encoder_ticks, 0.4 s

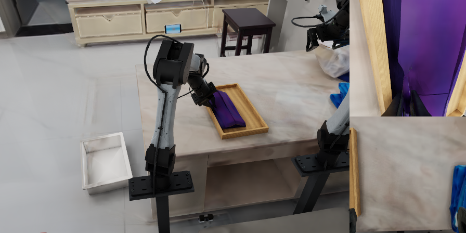R joints -13 77 99 -84 -6 -11, 275 -338 299, 48 0 -88, -1 -100 0, 98. L joints -27 115 77 -36 27 -35, 341 27 32, 1 -52 -85, 6 -85 52, 9. Camera -625 332 789, 77 -11 -63, -15 -99 -1
1895,2925,3169,1095,1981,1922,98,1736,3354,2927,1635,2356,1653,9

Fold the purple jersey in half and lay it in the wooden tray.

1895,2925,3169,1095,1981,1922,98,1739,3351,2930,1628,2354,1651,22
